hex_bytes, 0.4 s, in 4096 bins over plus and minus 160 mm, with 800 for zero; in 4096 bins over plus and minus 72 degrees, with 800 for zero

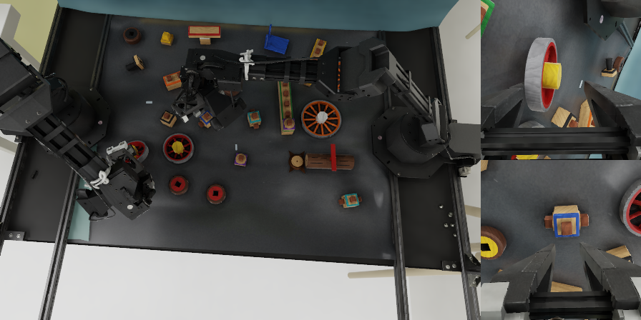R -86 727 347, 0 100 1, -75 0 -67, 24. L -277 752 224, -34 62 71, -28 -78 56, 56. Camera 811, 1 96 27, 100 -1 0

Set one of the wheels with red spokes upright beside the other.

800800800800800800A077EC7198608068027FD236
